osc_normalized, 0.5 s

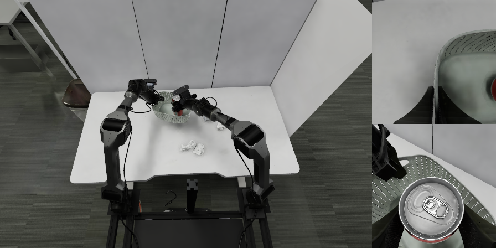R 457 47 191, 63 50 -59, 62 -78 0, 57. L 500 173 123, 26 -23 -94, -28 -95 16, 3. Camera -178 8 1007, 52 0 -86, -2 -100 -1

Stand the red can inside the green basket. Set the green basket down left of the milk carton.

[-0.003, -0.002, -0.081, 0.000, 0.000, 0.000, 0.68, 0.002, 0.001, -0.001, 0.000, 0.000, 0.000, 1.00]
